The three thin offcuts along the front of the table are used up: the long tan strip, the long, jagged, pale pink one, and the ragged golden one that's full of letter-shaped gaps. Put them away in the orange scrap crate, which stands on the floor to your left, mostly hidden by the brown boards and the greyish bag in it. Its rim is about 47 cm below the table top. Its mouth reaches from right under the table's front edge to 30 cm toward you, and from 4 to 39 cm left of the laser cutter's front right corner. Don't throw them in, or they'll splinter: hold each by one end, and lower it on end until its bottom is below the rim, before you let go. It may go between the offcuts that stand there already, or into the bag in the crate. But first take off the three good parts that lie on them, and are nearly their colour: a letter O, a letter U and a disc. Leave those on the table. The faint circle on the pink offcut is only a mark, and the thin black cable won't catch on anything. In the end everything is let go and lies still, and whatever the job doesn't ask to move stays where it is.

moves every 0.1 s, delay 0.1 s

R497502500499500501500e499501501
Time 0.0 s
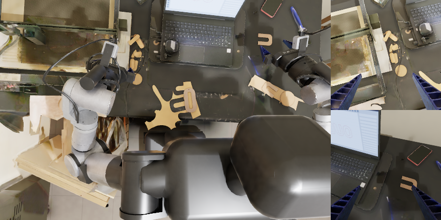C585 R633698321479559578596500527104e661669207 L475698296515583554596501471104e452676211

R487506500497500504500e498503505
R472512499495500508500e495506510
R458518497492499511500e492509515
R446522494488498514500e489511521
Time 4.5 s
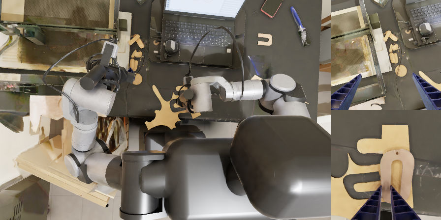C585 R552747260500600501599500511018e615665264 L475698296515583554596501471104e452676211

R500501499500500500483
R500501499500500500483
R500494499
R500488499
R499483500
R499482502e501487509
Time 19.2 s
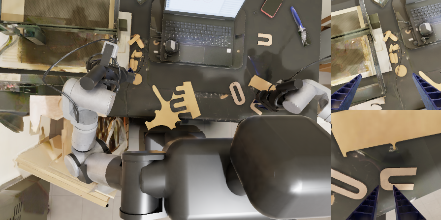C585 R640740259501600500580499440029e676632222 L475698296515583554596501471104e452676211

R500475503
R500486502
R500495502
hold
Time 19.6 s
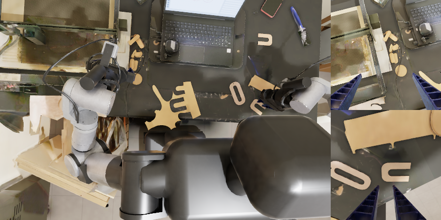C585 R640734259501600500580500440029e677626222 L475698296515583554596501471104e452676211

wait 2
R504501502500503500500e500500500
R512504503498511500500e500500498
R524509504497523500500e501501496
R535512507497533500500e501502494
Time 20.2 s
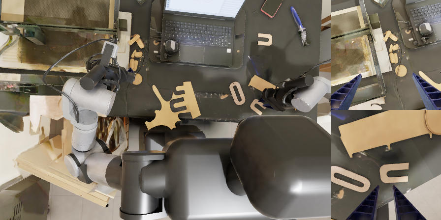C585 R644735260500600498569499428029e677626221 L475698296515583554596501471104e452676211

R545513507497540499500e501503493
R552512508498545498500e501503492
R557511507499547498500e501503491
R561508507501546498500e501502492
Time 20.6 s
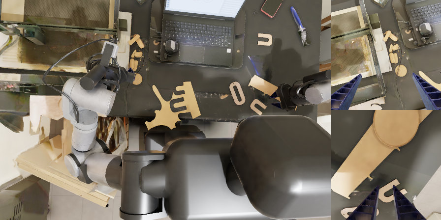C585 R664740263498600495513495401029e677627218 L475698296515583554596501471104e452676211

R561505505502543498500e501502492
R556502502502537497500e501502493
R545501501502529497500e500502494
R528500500502518498500e500501497
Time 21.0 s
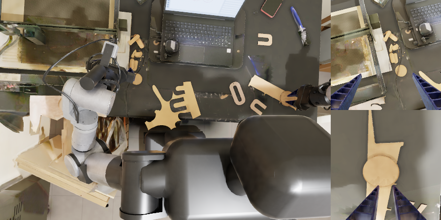C585 R685741264500600499460499408029e677627216 L475698296515583554596501471104e452676211

R512500500501507500500e500500498
R503500499
hold
hold
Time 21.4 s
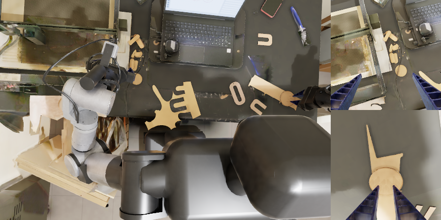C585 R688741264500600500455500411029e677628215 L475698296515583554596501471104e452676211

hold
R499502501500500500540
R498504501500500500540
R498506502500500500540
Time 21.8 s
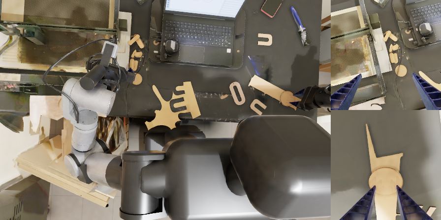C585 R687742264500600500455500411061e677628215 L475698296515583554596501471104e452676211

R498506502500500499540
R498506502500500500529
R497506502500499500514
R498506501
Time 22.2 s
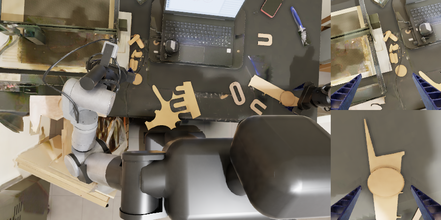C585 R686744265500600499455500411102e677631215 L475698296515583554596501471104e452676211

R498505502
R498505502
R500505501
R501504500
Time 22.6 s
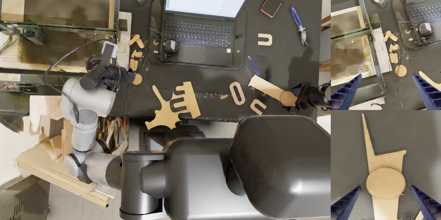C585 R686747265500600499456500410102e677633216 L475698296515583554596501471104e452676211

R501503500
R501502501
hold
R501500501501499500460
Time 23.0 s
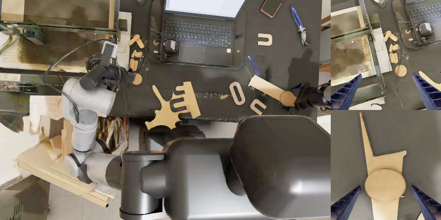C585 R686747265500600499455500411102e677633216 L475698296515583554596501471104e452676211

R501500500500499500460
R501500499500500500460
R501500500500500500460
R500500500500500500460
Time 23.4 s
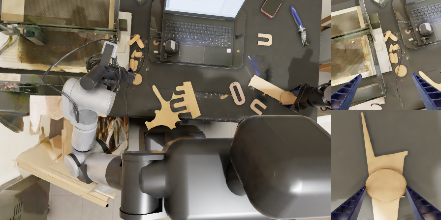C585 R686747265500600500456500410079e677633216 L475698296515583554596501471104e452676211

R500500500500500500460
R500494500
R500487500
R501483501
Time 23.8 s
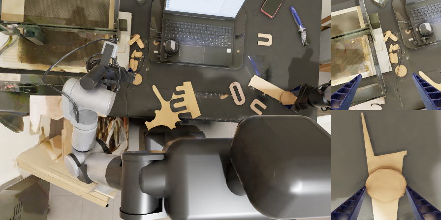C585 R686745265500600500456500410079e677631216 L475698296515583554596501471104e452676211

R500484500
R500491500
R500497499
R499500499
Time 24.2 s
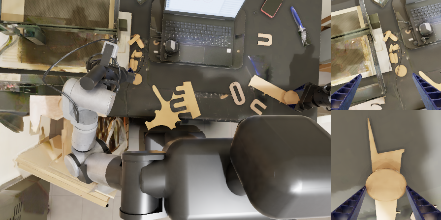C585 R686741265500600500456500410079e677627215 L475698296515583554596501471104e452676211

hold
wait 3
R504500504e500503501
R511500514501501499490e499510505
R519501526503501497490e497518511
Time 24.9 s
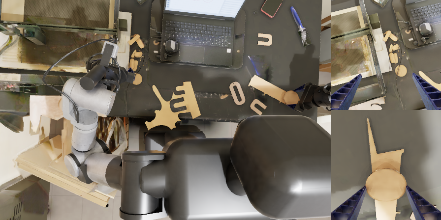C585 R687741267500600500456500410079e677630217 L475698296515583554596501471104e452676211

R523501534503501497490e494524518
R520501537e491528525
R513501538e488527531
R505501535500501501490e485523534
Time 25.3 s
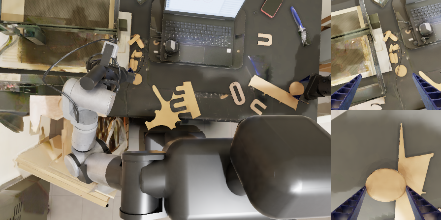C585 R695742281503600502456503411079e674639225 L475698296515583554596501471104e452676211

R498501529498500502490e484518534
R494500522498500502490e485513529
R495499514e491507517
R498499506e496502507
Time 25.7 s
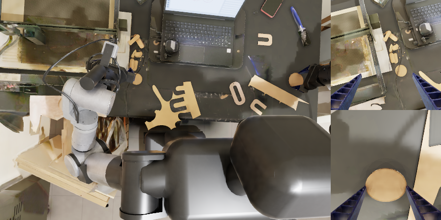C585 R693743289501600500456500410079e669645235 L475698296515583554596501471104e452676211

R500499502
hold
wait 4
R500506501
R500513501
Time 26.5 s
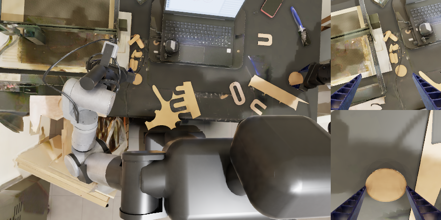C585 R694743290501600500456500410079e668646236 L475698296515583554596501471104e452676211

R499513500
R500509499
R501505500
R500503500
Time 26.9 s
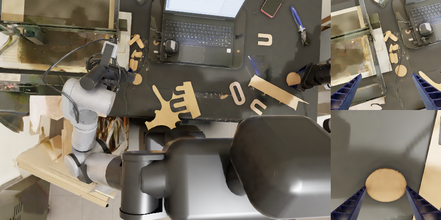C585 R693747290500600500455500410079e667648238 L475698296515583554596501471104e452676211

R500501500500500500514
R500501500500500500514
R500501500500500500512
hold
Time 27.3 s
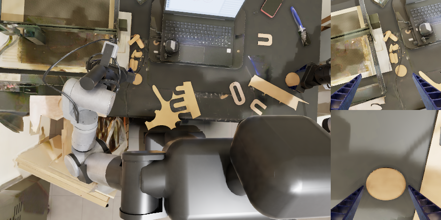C585 R693747290501600500455500411090e667648238 L475698296515583554596501471104e452676211

hold
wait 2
R500492500
R500484500
R500473499
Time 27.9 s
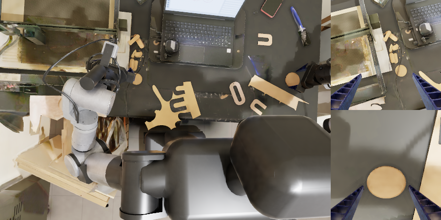C585 R694744290501600500455501411091e668646237 L475698296515583554596501471104e452676211

R499466499
R499466499
R499471499
R499485498
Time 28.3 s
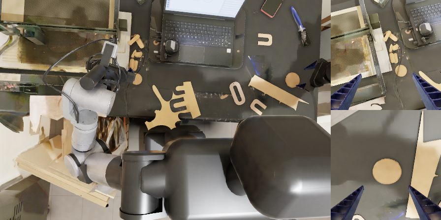C585 R693731290501600500455501411091e672639233 L475698296515583554596501471104e452676211

R499496499
R498501498
R499501498
R499501498
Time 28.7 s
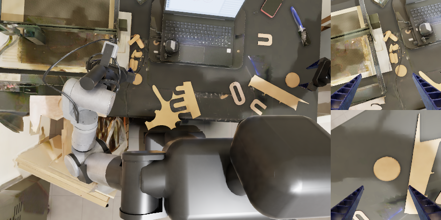C585 R693730290501600500456501410091e672637232 L475698296515583554596501471104e453676210

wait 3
L496503500500497500500e500500497
L486510498500489499500e501501488
L472521494499479499500e503501476
L459529488499471500500e504500466
L450532480501467501500e506498458
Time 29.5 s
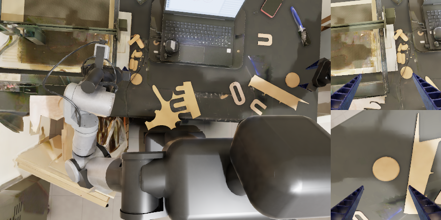C585 R693730290501600500455500410091e672637232 L463704295499583556600501500104e454676201

L443532470503465502500e509495451
L440529462504465504500e511491449
L441523456505467506500e511486451
L448516453506472508500e512483453
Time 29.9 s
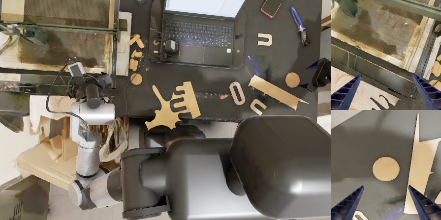C585 R693730290501600500455500410091e672637232 L437715282466577554587504550104e457673183

L456510454506478508500e513482458
L466505460505484507500e512482465
L476501469504489506500e510485475
L488500481502494503500e506491485
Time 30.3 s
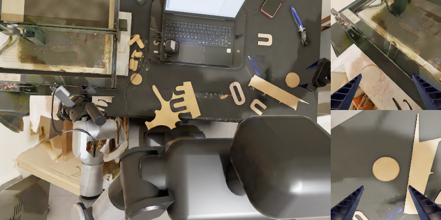C585 R693730290501600500455500410091e672637232 L422717266444567548570508571104e461667170

L496501492e503496494
hold
hold
hold
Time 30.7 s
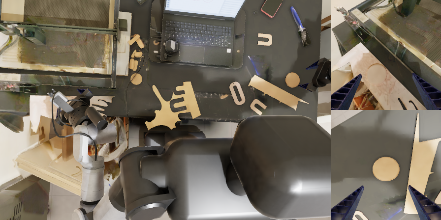C585 R693730290501600500455500410091e672637232 L421717264443567548569508572104e463666167

hold
L503505496500498499500e503502499
L511517489499494497500e509507499
L524533479497489494500e516512500
L536541474497485493500e522517501
L547543472498484492500e526518502
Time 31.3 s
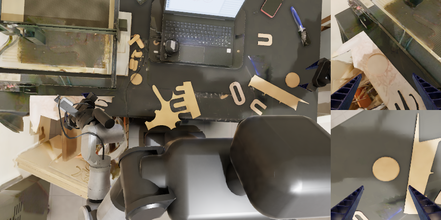C585 R693730290501600500455500410091e672637232 L428727256440571537557506582104e469669167

L555538474499484492500e529518502
L556530478499485494500e529517504
L553521484501487495500e526515505
L543513490502490497500e520510503
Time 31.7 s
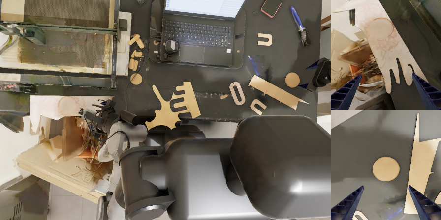C585 R693730290501600500455500410091e672637232 L449740246439576523537501593104e479676167

L528506494501495498500e513506502
L513503499e505502501
L503500500
hold
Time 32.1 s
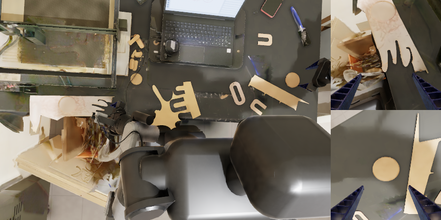C585 R693730290501600500455500410091e672637232 L455741245439577521532500595104e483678168

hold
hold
L498503500500500500460
L495505500500500500460
L493507500500500500460
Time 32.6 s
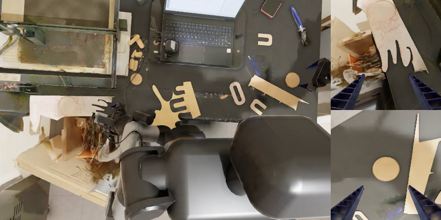C585 R693730290501600500455500410091e672637232 L455742245439577521532500595072e482677168

L492507500500499500460e485498504
L492507499500499500472e483497504
L492507501500501501488
L494508501
